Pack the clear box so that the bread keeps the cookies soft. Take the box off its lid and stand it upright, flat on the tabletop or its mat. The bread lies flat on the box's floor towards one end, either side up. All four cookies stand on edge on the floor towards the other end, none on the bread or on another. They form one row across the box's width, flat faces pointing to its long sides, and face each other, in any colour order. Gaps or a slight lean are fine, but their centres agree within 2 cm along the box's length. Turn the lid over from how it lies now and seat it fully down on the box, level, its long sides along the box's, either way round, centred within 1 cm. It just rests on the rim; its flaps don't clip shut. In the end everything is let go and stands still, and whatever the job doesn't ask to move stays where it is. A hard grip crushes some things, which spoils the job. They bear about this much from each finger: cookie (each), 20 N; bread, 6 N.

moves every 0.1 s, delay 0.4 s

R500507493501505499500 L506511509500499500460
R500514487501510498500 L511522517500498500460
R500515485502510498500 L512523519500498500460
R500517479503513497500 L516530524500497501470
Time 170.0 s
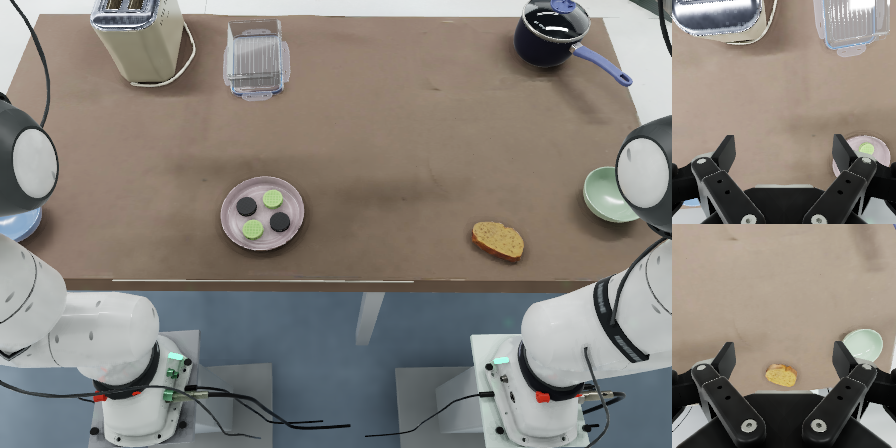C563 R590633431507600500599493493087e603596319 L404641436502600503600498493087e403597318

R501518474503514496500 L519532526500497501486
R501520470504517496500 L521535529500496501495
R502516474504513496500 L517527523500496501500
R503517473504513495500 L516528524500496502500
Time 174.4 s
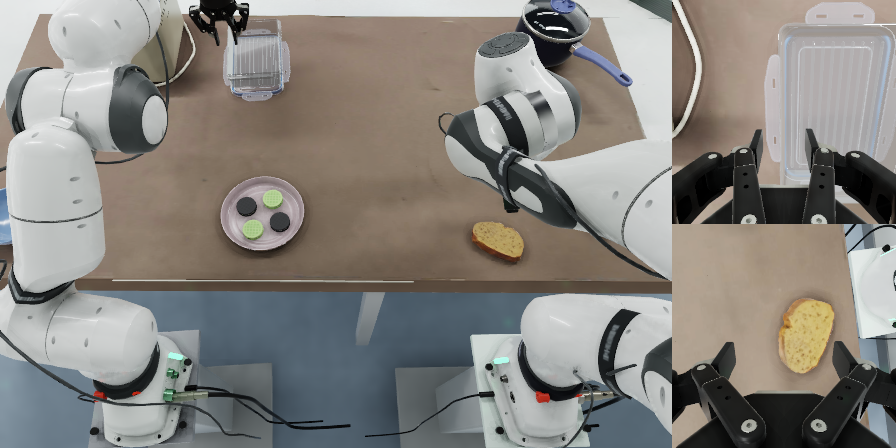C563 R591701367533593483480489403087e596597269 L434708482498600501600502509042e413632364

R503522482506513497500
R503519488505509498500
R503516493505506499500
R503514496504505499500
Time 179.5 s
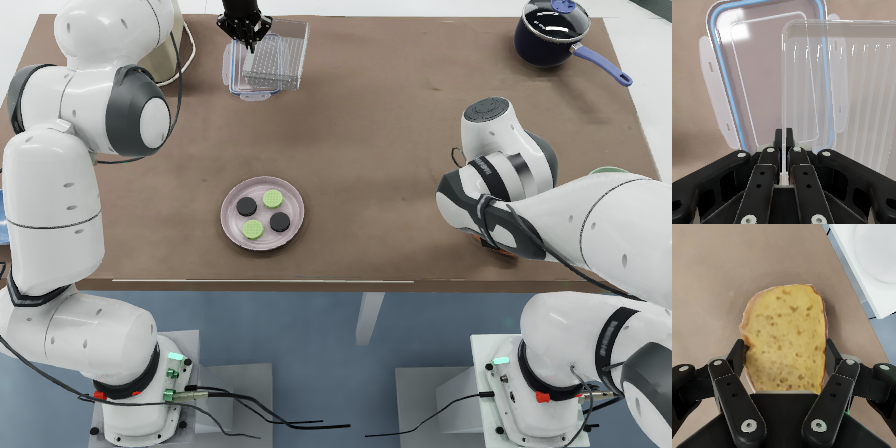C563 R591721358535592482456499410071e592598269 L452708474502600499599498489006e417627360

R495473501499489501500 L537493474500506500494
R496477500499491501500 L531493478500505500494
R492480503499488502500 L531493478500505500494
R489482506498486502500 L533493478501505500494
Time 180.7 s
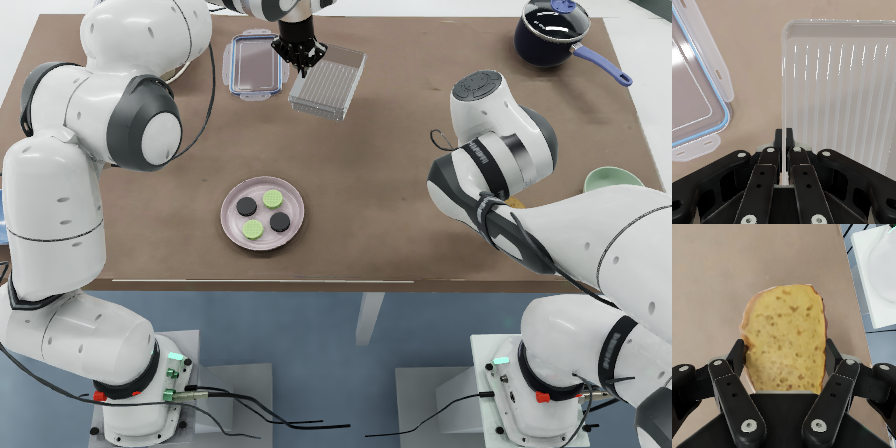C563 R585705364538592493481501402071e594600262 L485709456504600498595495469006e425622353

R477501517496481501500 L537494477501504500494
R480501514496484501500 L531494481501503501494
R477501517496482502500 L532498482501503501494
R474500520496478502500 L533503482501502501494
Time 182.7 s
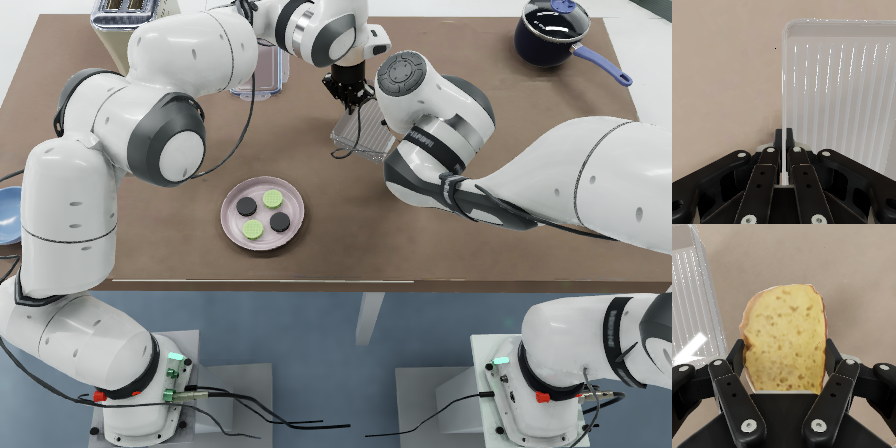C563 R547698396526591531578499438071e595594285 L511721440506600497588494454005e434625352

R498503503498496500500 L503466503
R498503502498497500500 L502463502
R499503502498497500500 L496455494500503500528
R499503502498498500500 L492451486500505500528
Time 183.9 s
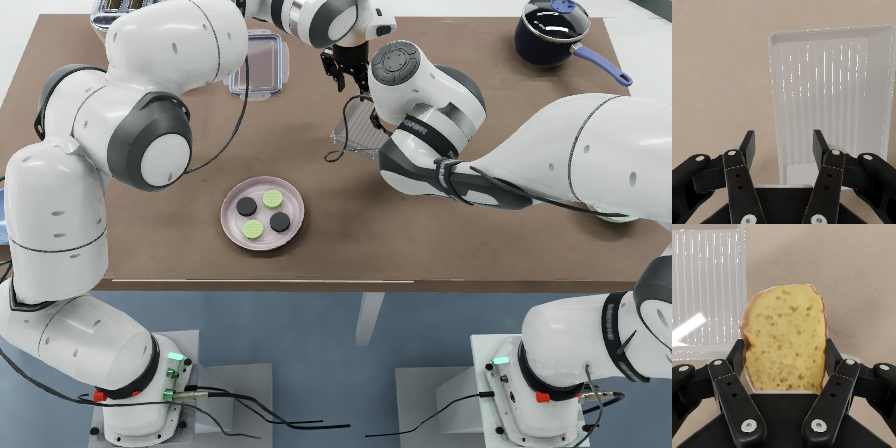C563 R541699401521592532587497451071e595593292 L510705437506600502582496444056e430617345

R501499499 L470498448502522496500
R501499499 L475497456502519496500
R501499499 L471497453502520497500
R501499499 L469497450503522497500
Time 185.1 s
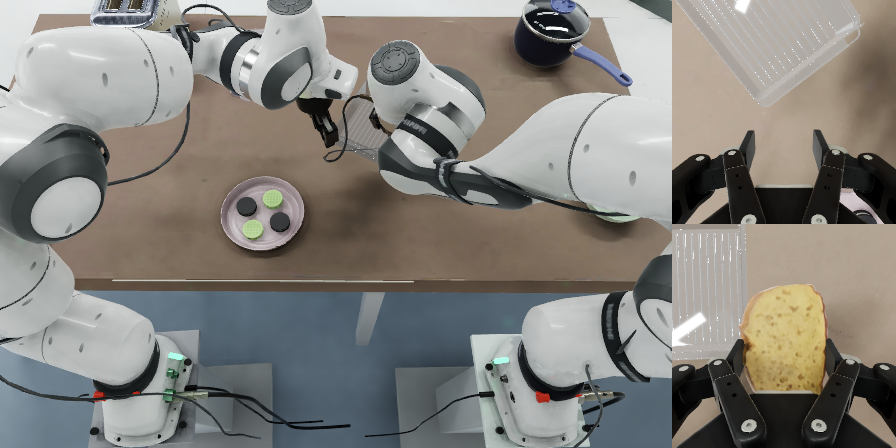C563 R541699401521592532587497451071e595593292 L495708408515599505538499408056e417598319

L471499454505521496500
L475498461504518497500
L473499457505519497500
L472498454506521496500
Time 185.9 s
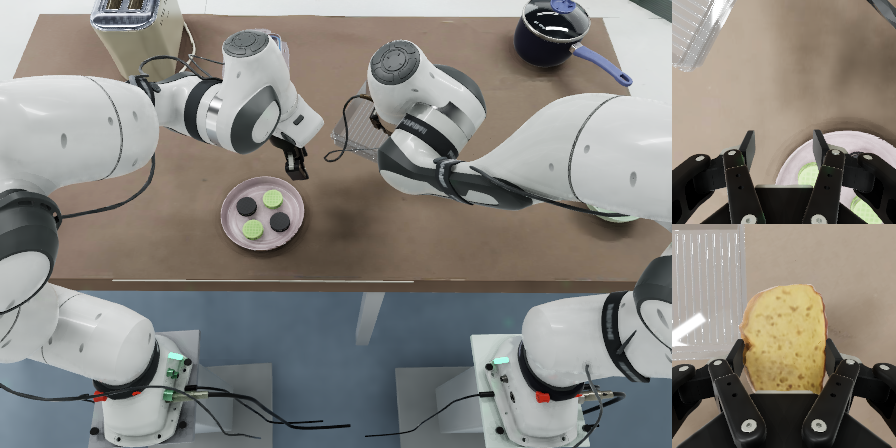C563 R541698401521592532587497451071e595593292 L484710390520598504501504400056e412594299

L477500460505517495500
L478501462505516495500
L480502463505516495500
L483501469504513496500
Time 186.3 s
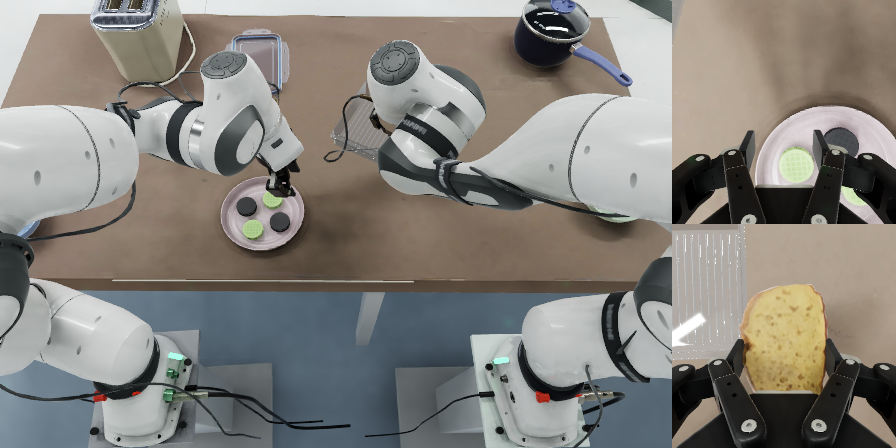C563 R541698401521592532587497451071e595593292 L479711381522597503485507401056e408594291

L487504475503510496500
L490506481502507496500
L493508485502505496500
L494508487502504496500
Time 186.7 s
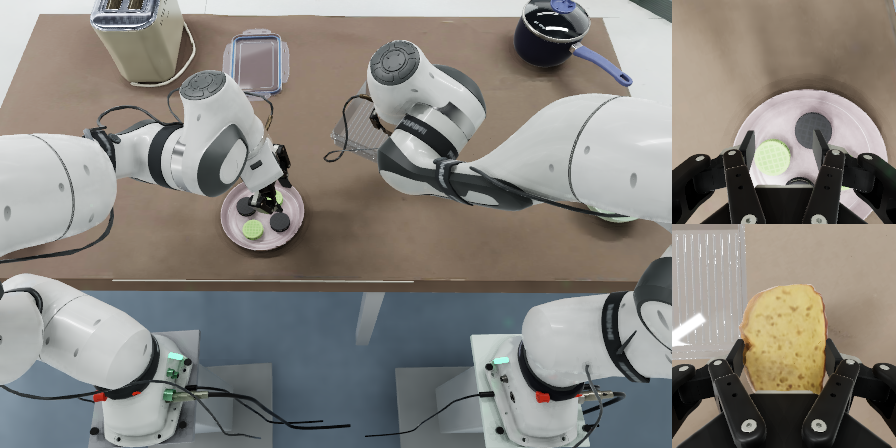C563 R541698401521592532587497451071e595593292 L475713373524597503471510405056e404594283

L495508488501504496500
L495507488501504496500
L496508489501504496500
L496507489501503497500
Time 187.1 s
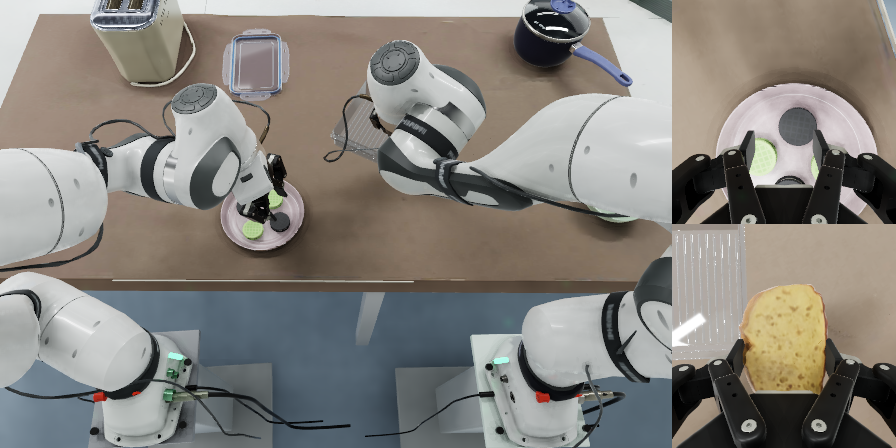C563 R541698401521592532587497451071e595593292 L472716370525597503465512407056e401595281

L497505490500503497500
L498503491500502497500
L499501493500502497500
L499501493500502497500
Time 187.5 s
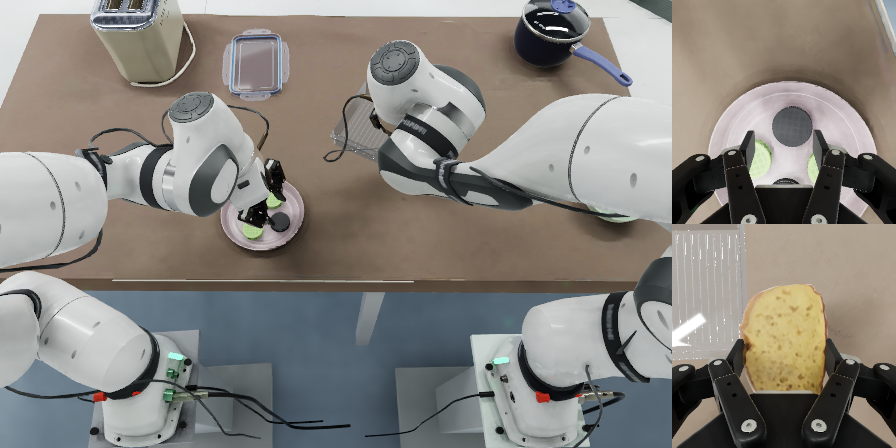C563 R541698401521592532587497451071e595593292 L471718368526597503463513408056e401595281

L499501493500502497500
L499501493500502497500
L498501494500501497500
L498499496
L498498497
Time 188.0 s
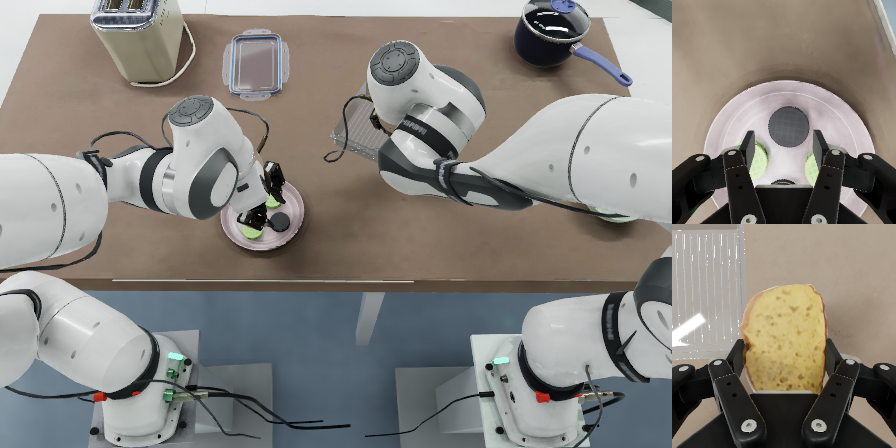C563 R541698401521592532587497451071e595593292 L471719368526597503462513408056e401595281

L499496498
L499496499
L499497499
L499498499
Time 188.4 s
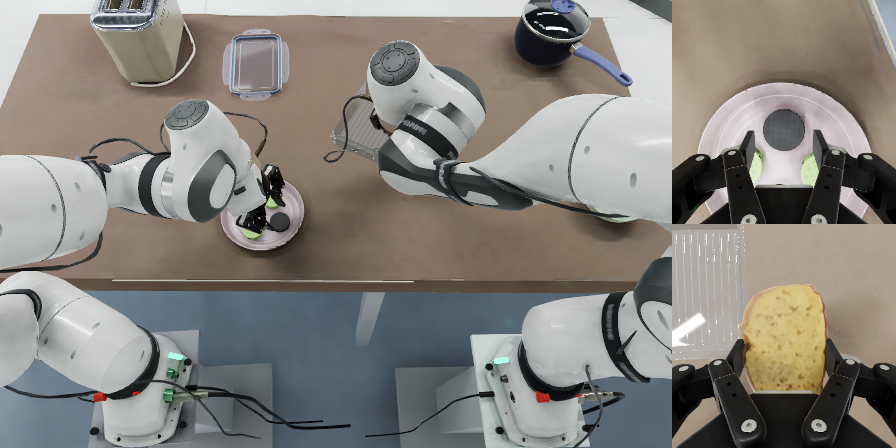C563 R541698401521592532587497451071e595593292 L471720366528596502462513409056e400595281

hold
hold
hold
hold
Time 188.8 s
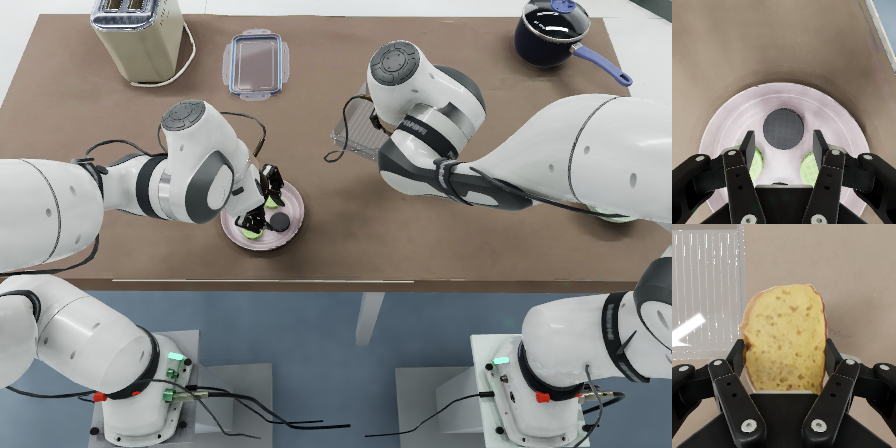C563 R541698401521592532587497450071e595593292 L471719366529596503462514409056e400595280

R493502509
R486505519
R478507531501500501500
R469511541501500501500
R463515547
R460518549498501502500
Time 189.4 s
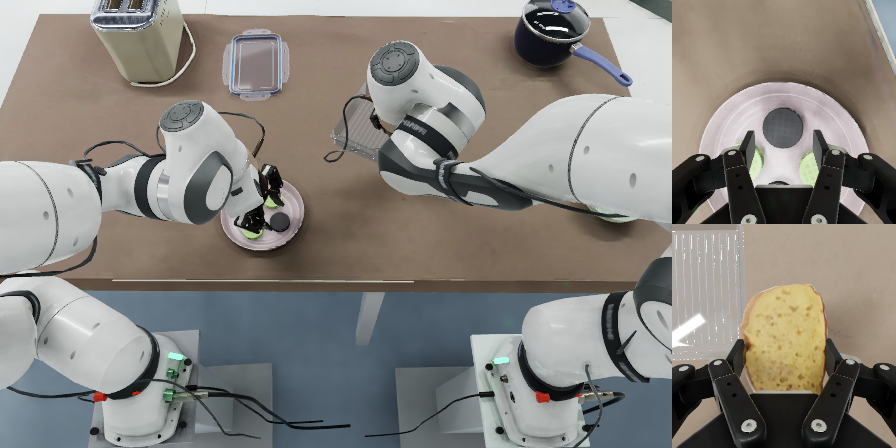C563 R542698401522592532587497450071e594593293 L471719366529596503462515409056e399595279

R460520550497501502500
R461519550498502502500
R464526545498502502500
R467533539
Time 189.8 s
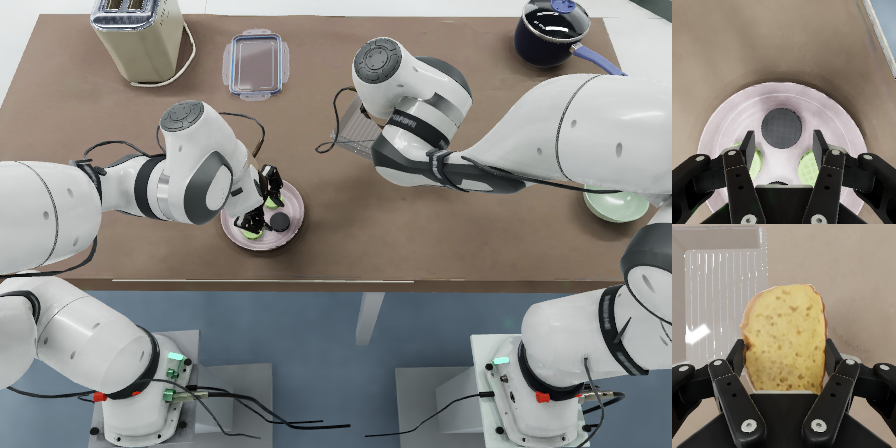C563 R536698409523590537587498450071e593594302 L471719366529596503462514409056e399595279

R476537526
R484538517
R491529511
R494518508
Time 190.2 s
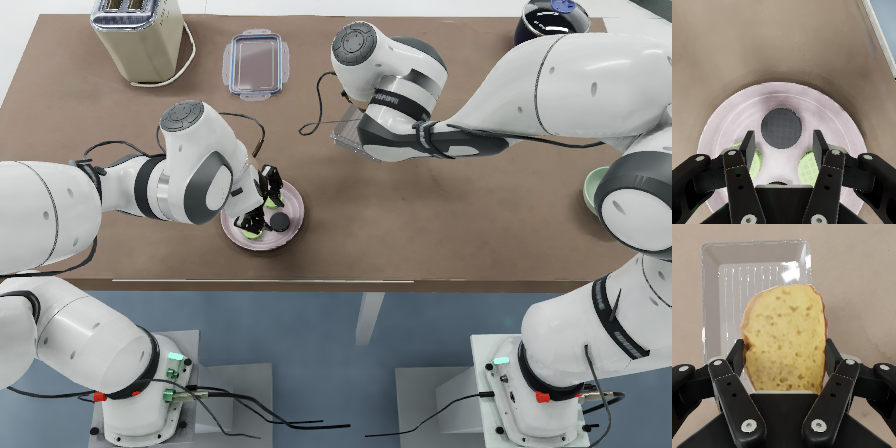C563 R527702422522590538586500450071e592597319 L471719366529596503462514409056e399595279

R494518506
R494522505498500499500
R494522505
R494526505
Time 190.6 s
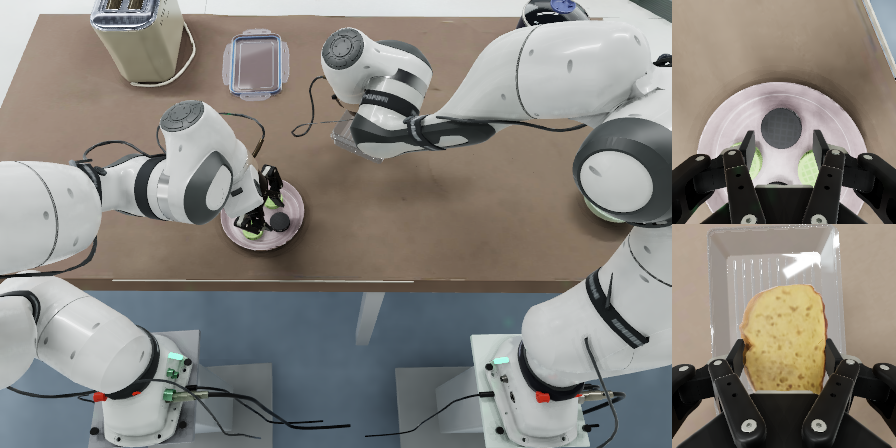C563 R524711426521591536586500449071e591602330 L471719366529596503462514409056e399595279

R494526506497501500500
R494525506
R493523507
R493520507
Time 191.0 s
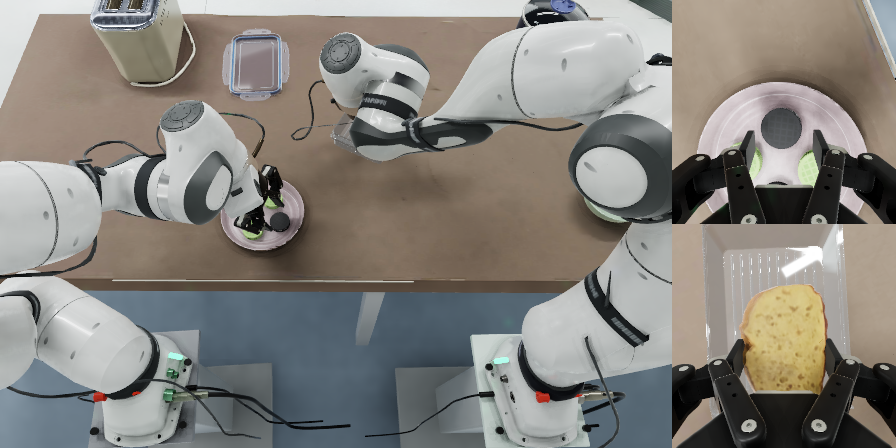C563 R524714425522591535586499449071e591602331 L471719366529596503462514409056e399595279

R493519507498500501500
R493519507
R493519507
R493519507
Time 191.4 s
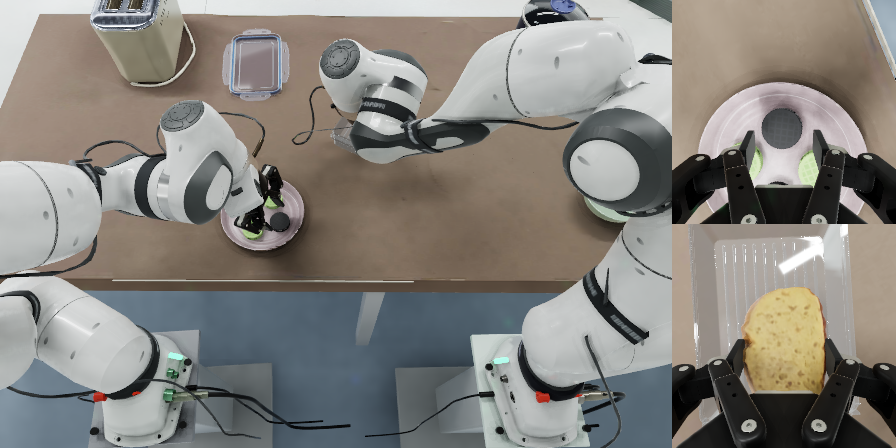C563 R524718425523592533586498448071e590604334 L471719366529596503462514409056e399595279

R493517507
R493515506
R493513506
R494511506
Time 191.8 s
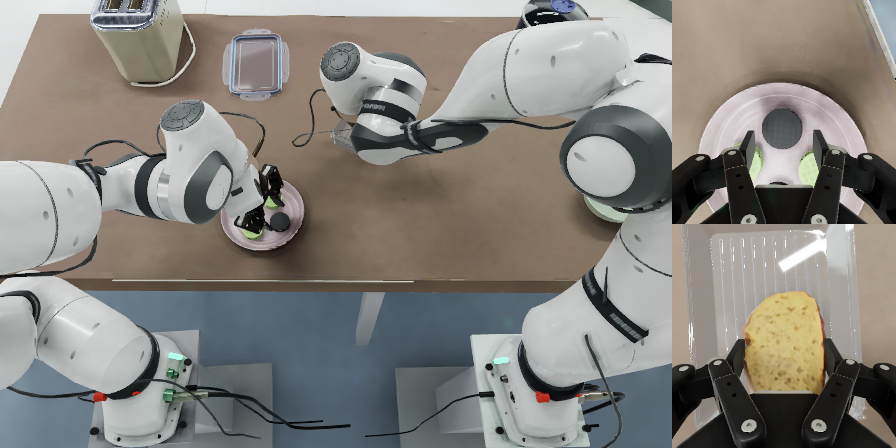C563 R524721425522592533585498448071e590605335 L471719366529596503462514409056e399595279

R494511507
R494511507
R494511506
R495509504
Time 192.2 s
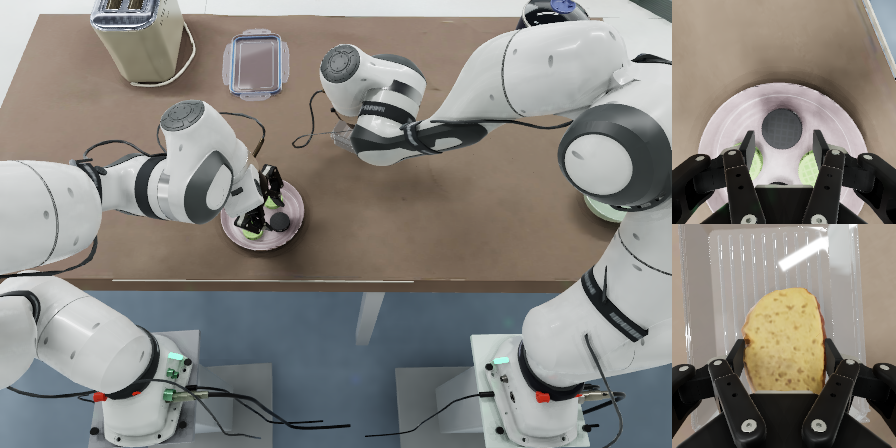C563 R524722425522592532585498448071e590605336 L471719366529596503462514409056e399595279

R497505502
hold
R502500499
R502500498
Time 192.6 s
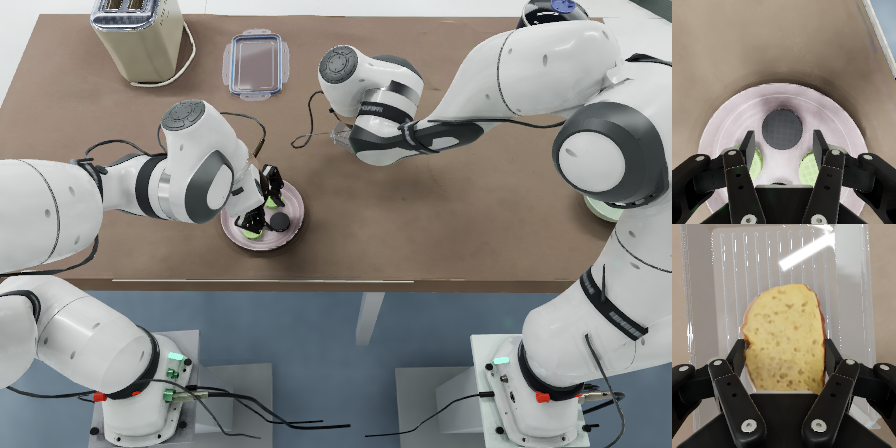C563 R523724426522592532586498448071e589606337 L471719366529596503462514409056e400595279

R502500498
R502500498
R502500498
R502500498
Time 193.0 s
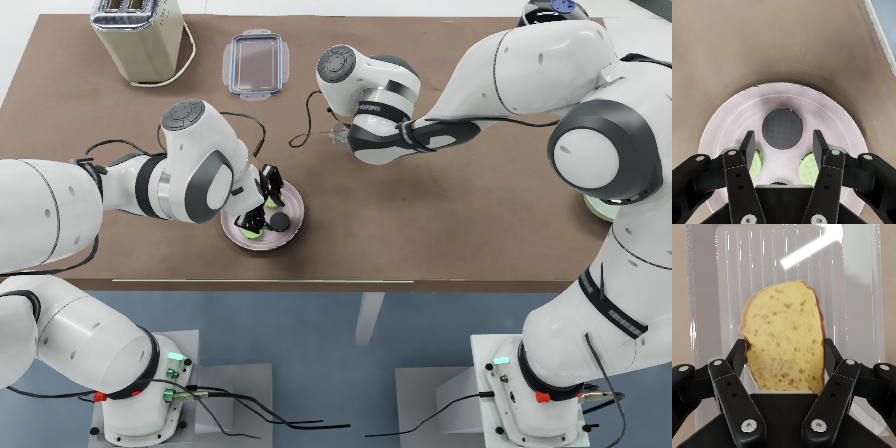C563 R521725427521592532586498448071e588607339 L471719366529596503462514409056e400595279

R502500498
R502500498
R502500498
R502500498
R502500498499500500509 L501499500500501506500
R502500498499500500509 L502497500500501511500
R502499498499500500509 L503496501499501517500
R500497500 L503496502499501520500
R500491500500500500500 L503498503499500519500
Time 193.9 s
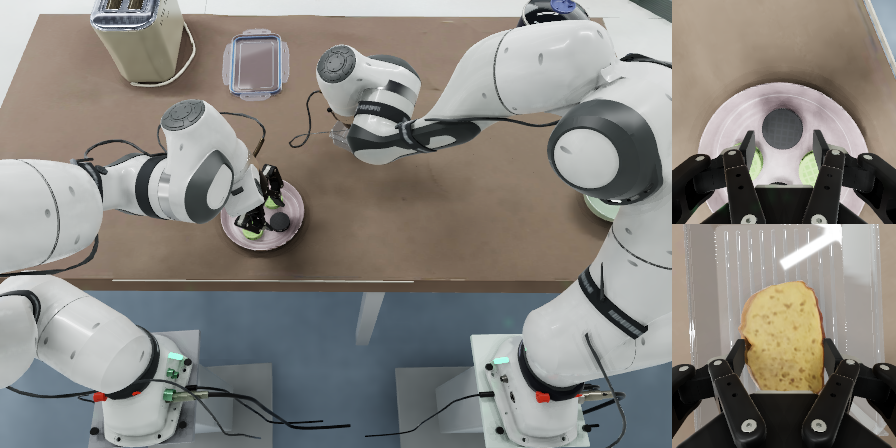C563 R522725427522592532585498448072e588607339 L471719366528596503462514409056e400595279

R500485500501499500500 L503500504499500516500
R500474500 L501505504499501512500
R500463500503499500500 L499509503499501508500
R500451499 L497508503499501505500
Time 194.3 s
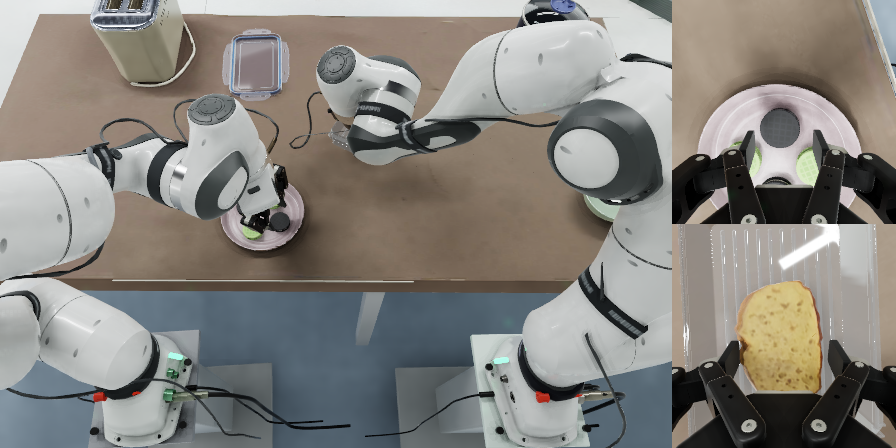C563 R522725427522592532585497448080e588607339 L472717365512599502460507409056e404595279

R500443498 L496506502499501504500
R501454497 L496503503500501503500
R502455492499494506460 L496501503500501503500
R502456487497490512460 L496500502501501503500
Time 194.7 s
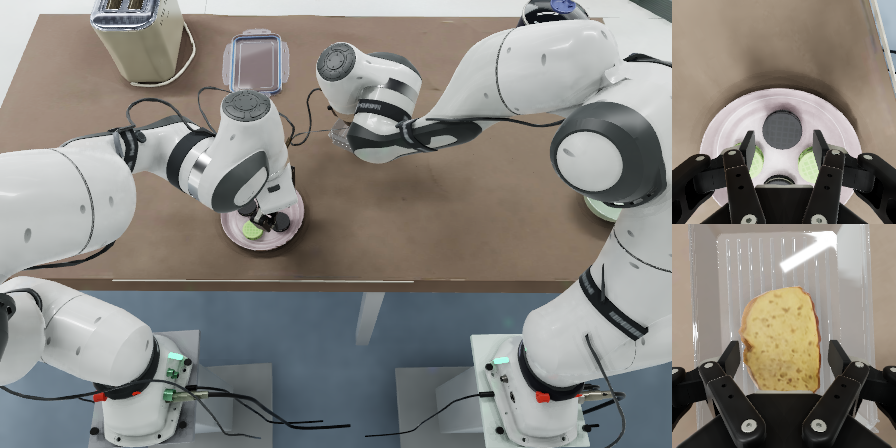C563 R522721427522592533586498448080e589606337 L473718366504600501460503408056e407595282

R505461482496486516460 L496509502501501503500
R510464479497484518466 L497518501
R512470476498484518482 L499523500
R512475474499484519490 L499527501
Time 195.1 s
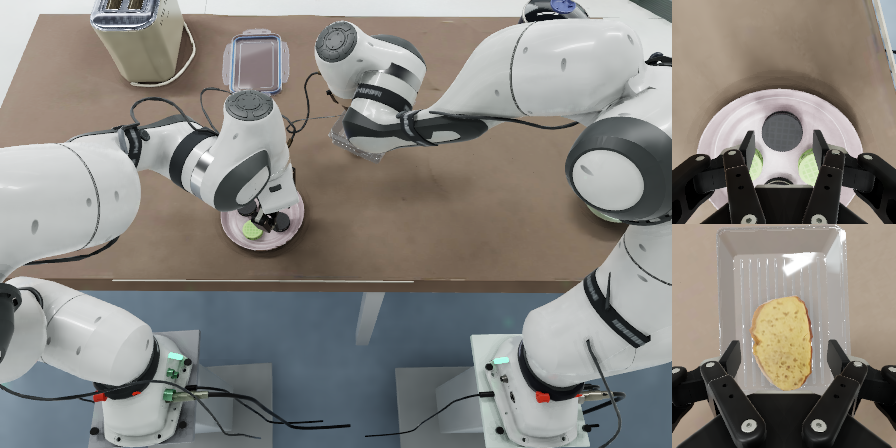C563 R520707426517593533587501451062e591601328 L473719366503600501460502408055e408594284

R511478475500484518500 L499522501
R511479477501484518500 L497515501
R511479479501485518500 L497508501
R510478480501485519500 L496504501
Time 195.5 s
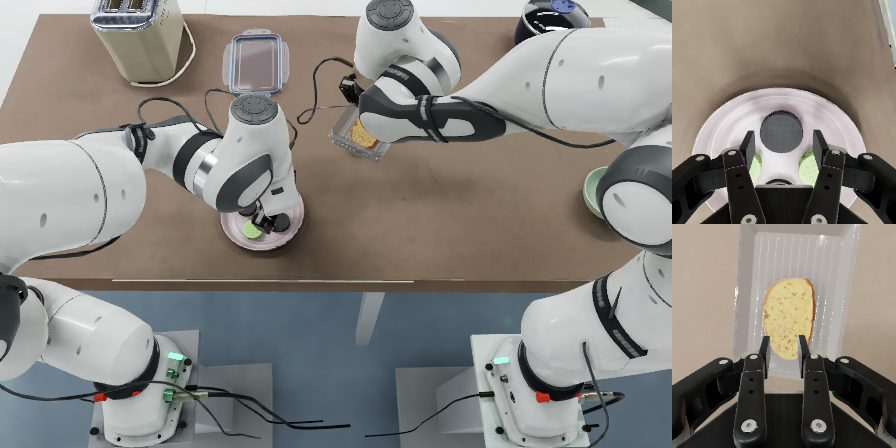C563 R521700421495596527592515463028e594596317 L473722366501600500459501409056e409594286

R508478479500485519500 L497502501
R506479477499484519500 L497502501
R505478476499484519500 L496502500
R504478477499484520500 L496502499
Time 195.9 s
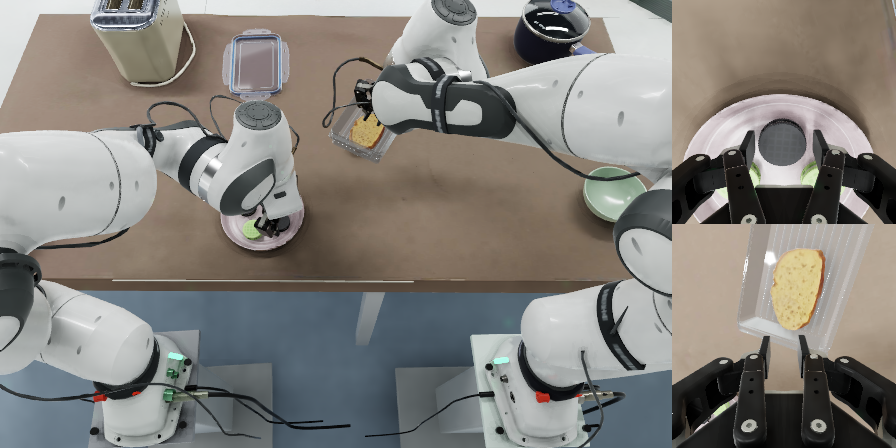C563 R523696414472594520592533477028e595593304 L473726366501600499459499409056e411594291

R503477477498484521500 L497500499501500500487
R503477476498484521500 L498498499501500500487
R502479479499485519500 L499497500500500500487
R501481482500487517500 L499496500
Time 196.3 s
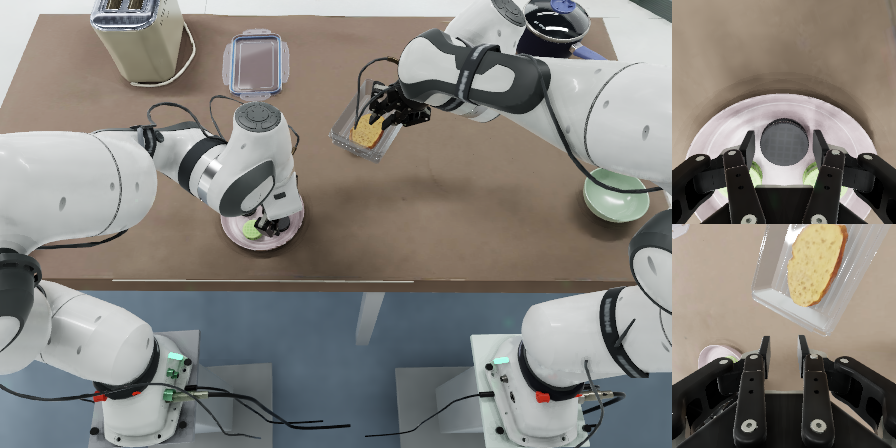C563 R525691407449586509585552492028e598593298 L473727366501600500459501409056e411594291

R499485488501492512500 L499495500
R498488493502496508500 L499494500
R496490497502499505500 L499481500500499498500
R496491498503499503500 L499468499499497496500
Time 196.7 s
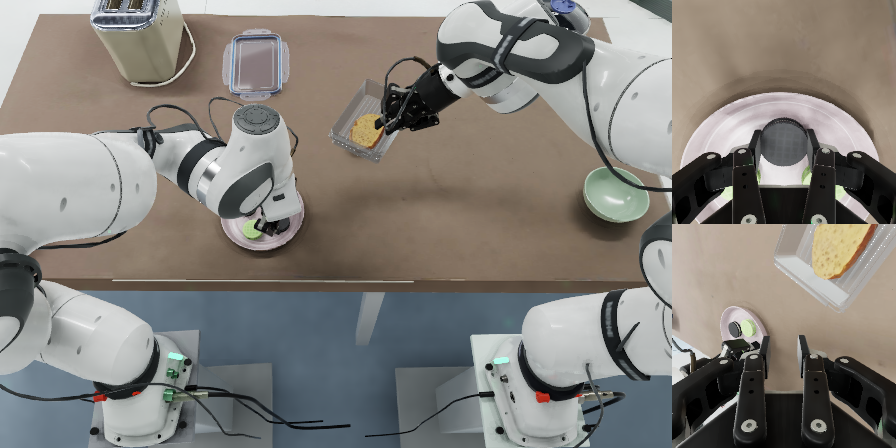C563 R526688401435576497576565500028e600592297 L473727366501600501459501409043e411594291

R497492499503500503500 L506457503498495491500
R498492499503500503500 L514449505497493487500
R499493500502500503500 L516458503497496488500
R501495499 L525466507496496486500
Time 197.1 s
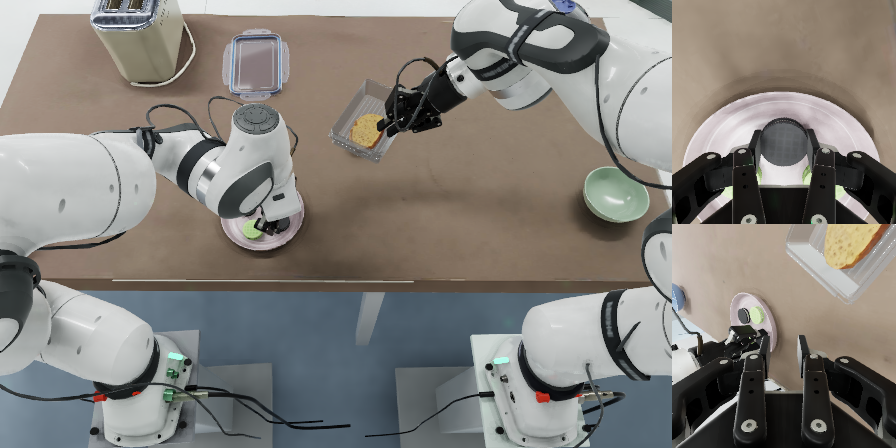C563 R527686399431572493572569503028e600592297 L472726367501600501460502409043e410594289

R501497499 L533474511495495484500
L537479514494495484500
L542481519494495482500
L546483524494495481500
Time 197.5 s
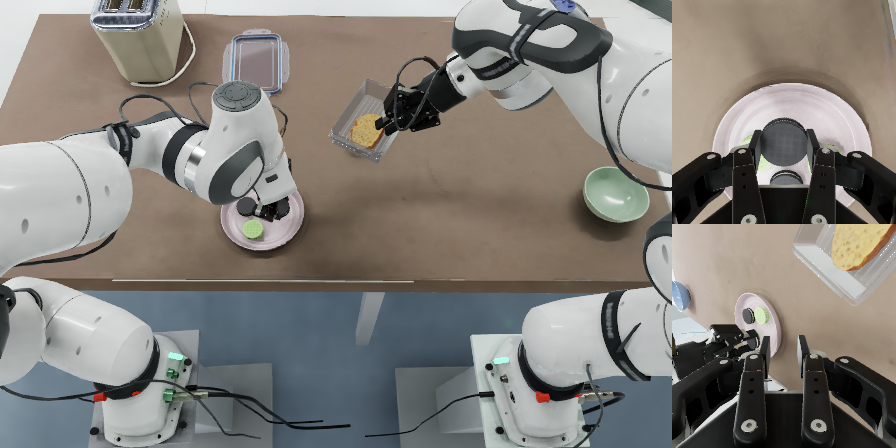C563 R526685399429570494570571505028e601592297 L474715370509600503468506406043e407594283

L546487525494495482500
L548489528494495482500
L550489529494494481500
L548490528494495482500
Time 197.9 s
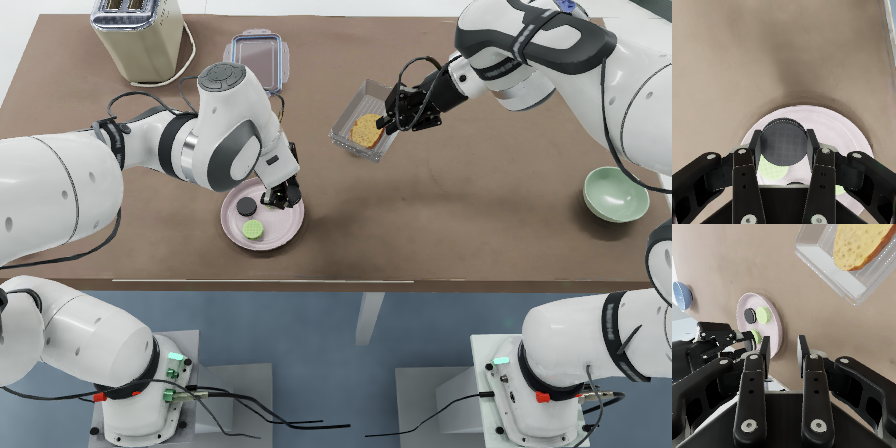C563 R526684399429570495570571505028e601592296 L483706374525597503478508403043e406594284

L549489530494495482500
L549488532495494481500
L547489531496494482500
L546489531496494482500
